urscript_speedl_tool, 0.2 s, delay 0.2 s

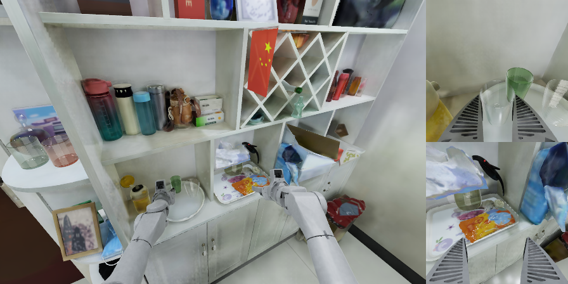R 267 644 627, 3 64 77, 100 -2 -2, 119. L -255 714 672, -17 53 83, 98 -1 21, 66. Base. Camera 788, 0 51 86, 100 0 0

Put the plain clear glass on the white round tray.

speedl(in_tool([0.000, 0.000, 0.000, 0.00, 0.00, 0.00]), a=5) # right
rq_move(2) # right
speedl(in_tool([-0.008, -0.003, 0.000, 0.01, -0.02, 0.01]), a=5) # left
rq_move(84) # left
set_base([0.000, 0.000, 0.00])
